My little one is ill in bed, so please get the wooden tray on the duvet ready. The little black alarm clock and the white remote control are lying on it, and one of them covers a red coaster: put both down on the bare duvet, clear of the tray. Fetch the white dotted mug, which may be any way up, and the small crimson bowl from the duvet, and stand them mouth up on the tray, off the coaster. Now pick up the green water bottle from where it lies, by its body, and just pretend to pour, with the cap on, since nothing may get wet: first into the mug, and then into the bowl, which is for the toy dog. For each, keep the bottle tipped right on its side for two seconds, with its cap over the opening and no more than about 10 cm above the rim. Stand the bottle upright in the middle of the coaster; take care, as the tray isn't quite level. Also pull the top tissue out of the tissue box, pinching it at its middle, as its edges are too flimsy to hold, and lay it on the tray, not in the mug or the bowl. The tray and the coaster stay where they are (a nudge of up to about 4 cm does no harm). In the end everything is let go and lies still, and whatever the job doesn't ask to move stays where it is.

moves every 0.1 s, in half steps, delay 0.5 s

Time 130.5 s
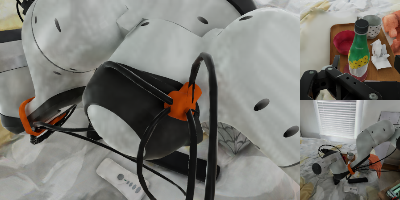C552 R442665419562551559567504426088e490576320

hold
hold
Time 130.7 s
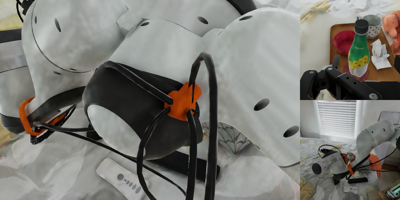C552 R442665419562551559567504426088e490576320

done
